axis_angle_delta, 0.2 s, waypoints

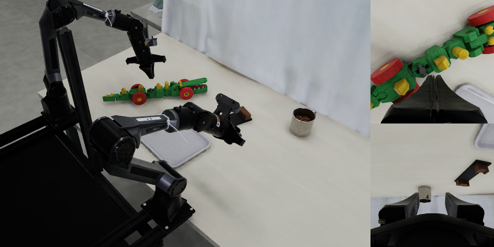R 255 -313 179, 70 -4 -71, 6 100 0, 43. L 338 164 114, 17 -19 -97, 44 -86 24, 0. Camera -424 -796 967, 52 52 -68, 71 -70 0

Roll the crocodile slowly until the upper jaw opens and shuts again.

right position: 0.0 0.0 0.0; gripper: 4.4
left position: -0.9 0.8 0.3; rotation: -0.32 0.16 0.93 22.7
